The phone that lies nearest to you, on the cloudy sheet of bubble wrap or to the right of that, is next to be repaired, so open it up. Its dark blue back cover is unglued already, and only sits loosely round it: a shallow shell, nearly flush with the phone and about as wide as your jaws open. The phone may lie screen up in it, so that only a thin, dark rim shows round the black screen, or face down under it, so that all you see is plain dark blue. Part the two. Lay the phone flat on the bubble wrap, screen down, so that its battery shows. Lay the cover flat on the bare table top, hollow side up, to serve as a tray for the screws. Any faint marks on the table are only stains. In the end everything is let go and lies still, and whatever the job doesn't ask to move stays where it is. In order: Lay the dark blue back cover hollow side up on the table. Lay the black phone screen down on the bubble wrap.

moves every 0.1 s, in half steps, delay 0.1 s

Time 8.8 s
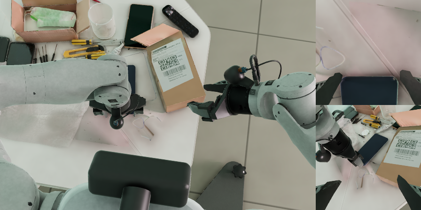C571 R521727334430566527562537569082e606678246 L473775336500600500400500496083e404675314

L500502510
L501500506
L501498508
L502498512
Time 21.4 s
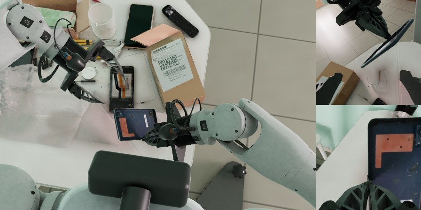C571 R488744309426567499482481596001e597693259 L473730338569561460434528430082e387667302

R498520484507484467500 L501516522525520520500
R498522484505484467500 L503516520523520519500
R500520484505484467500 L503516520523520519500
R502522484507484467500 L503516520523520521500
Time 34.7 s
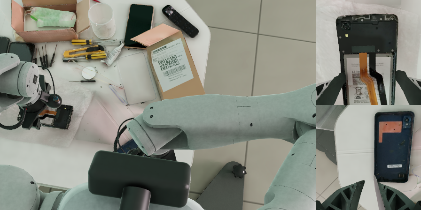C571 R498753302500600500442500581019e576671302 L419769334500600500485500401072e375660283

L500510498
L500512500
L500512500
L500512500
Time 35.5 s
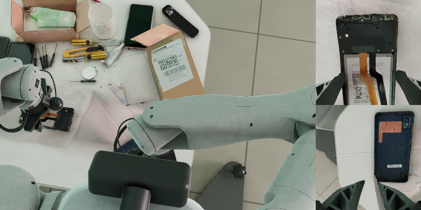C571 R498753302500600500442500581019e576671302 L419773333500600500485500401072e376662284

hold
L500502502
hold
L500504502
L500504500
L500504500
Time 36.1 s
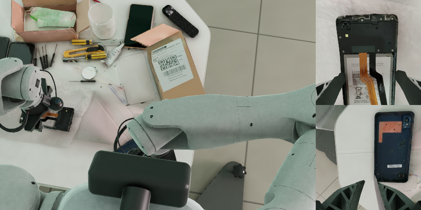C571 R498753302500600500442500581019e576671302 L419773334500600500485500401072e376662285

L500506500
L500506500
L500506500
L500504500
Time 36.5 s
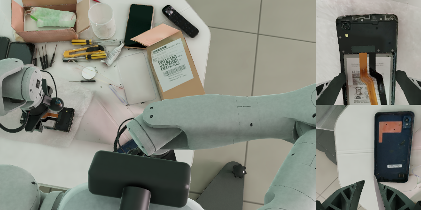C571 R498753302500600500442500581019e576671302 L419774334500600500485500401072e376662285

L500504500
L500500500
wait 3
L500500500500500500514
L500500500500500500511
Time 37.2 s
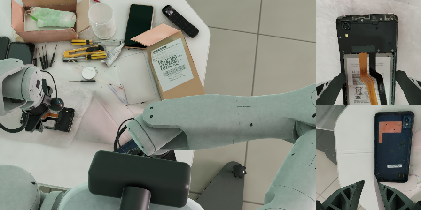C571 R498753302500600500442500581019e576671302 L419774334500600500485500401073e376662285

L500500500500500500509
hold
hold
hold
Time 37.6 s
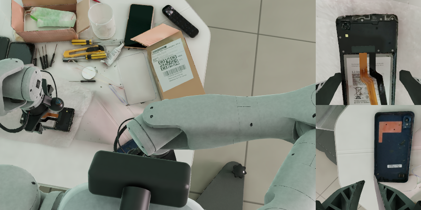C571 R498753302500600500442500581019e576671302 L419774334500600500485500401081e376662284

hold
L500484500
L500466500
L499446504
L499436504
L499422506
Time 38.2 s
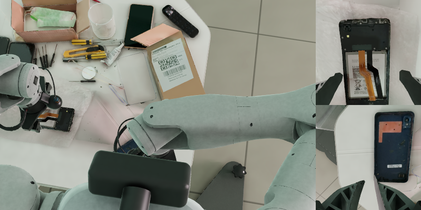C571 R498753302500600500442500581019e576671302 L419765333500600499485499401081e375659282

L499412506
L497444509
L497480507
hold
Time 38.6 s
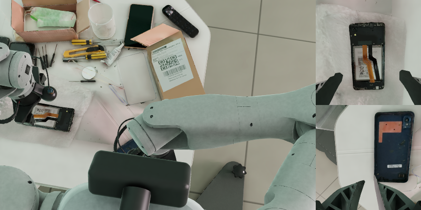C571 R498753302500600500442500581019e576671302 L419754334500600500485500401081e373656278

hold
hold
hold
hold
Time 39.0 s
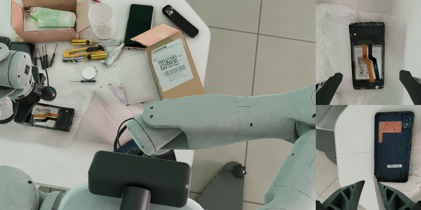C571 R498753302500600500442500581019e576671302 L419754334500600500485500401081e373656278

hold
hold
hold
hold
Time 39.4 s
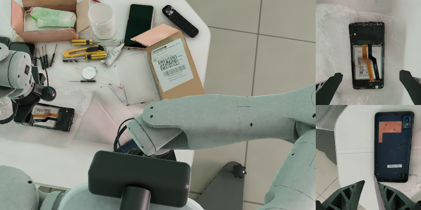C571 R498753302500600500442500581019e576671302 L419754334500600500485500401081e373656278

hold
hold
hold
hold
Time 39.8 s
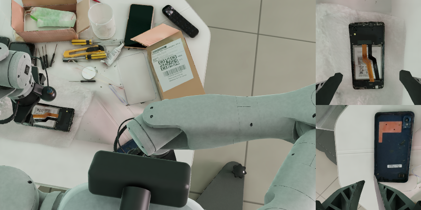C571 R498753302500600500442500581019e576671302 L419754334500600500485500401081e373656278

done
